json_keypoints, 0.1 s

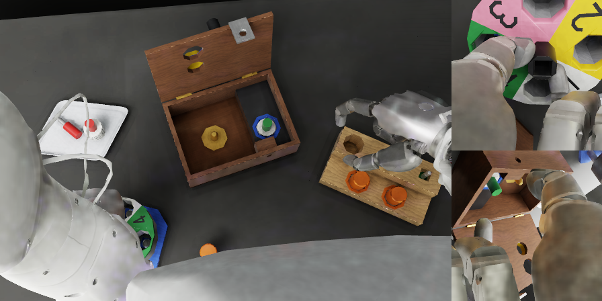R 407 -174 134, -1 50 -87, -100 -1 0, 48, tips -52 -69 199, -49 -124 198, -22 -77 97, -3 -81 92, 17 -86 82. L 309 196 107, -20 10 -97, 89 43 -14, 19, tips -41 87 192, -40 114 193, -17 81 98, 1 83 91, 21 85 83. Camera 196 38 899, 27 -3 -96, -10 -99 0
{"right": {"points": [407.5, -234.2, 237.9, 440.6, -174.2, 133.7, 372.8, -174.6, 134.1], "thumb": [-52.1, -68.9, 198.5], "index": [-49.3, -124.4, 197.7], "middle": [-22.0, -77.0, 96.6], "ring": [-2.7, -80.7, 91.5], "little": [17.0, -86.2, 82.5]}, "left": {"points": [332.4, 183.5, 223.8, 326.2, 204.4, 104.1, 291.0, 187.4, 109.5], "thumb": [-41.2, 87.0, 192.5], "index": [-39.8, 113.5, 192.5], "middle": [-17.4, 80.5, 98.2], "ring": [1.0, 82.6, 91.3], "little": [21.3, 84.9, 83.4]}}

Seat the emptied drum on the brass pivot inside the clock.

{"right": {"points": [407.6, -234.3, 237.9, 441.8, -174.2, 133.7, 371.8, -174.6, 134.1], "thumb": [-52.1, -69.0, 198.5], "index": [-49.2, -124.1, 197.7], "ring": [-2.8, -80.8, 91.4]}, "left": {"points": [333.8, 181.5, 244.9, 319.1, 198.2, 126.5, 301.2, 189.8, 129.3], "middle": [-17.5, 80.6, 98.1]}}
